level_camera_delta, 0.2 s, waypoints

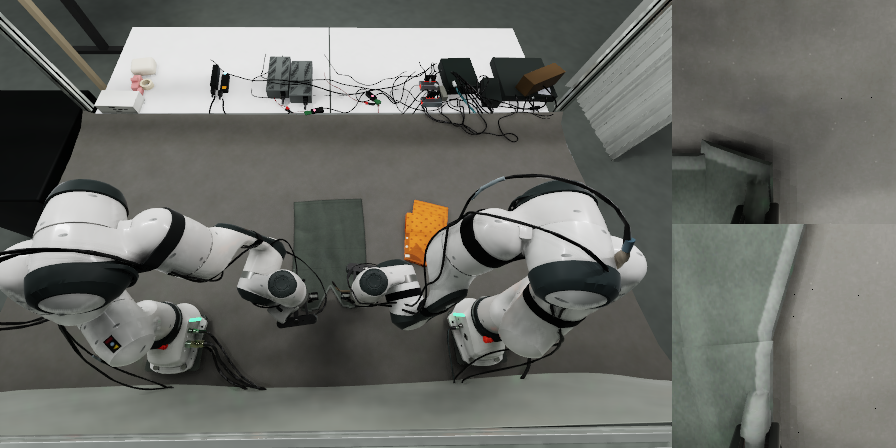R 95 1033 135, -4 100 0, 99 4 -10, 12. L -106 1034 131, 4 100 0, -99 4 -14, 12. Camera 1060, 2 92 39, 100 -2 0

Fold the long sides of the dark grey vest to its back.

R500500500500500500528 L500501500499500501528
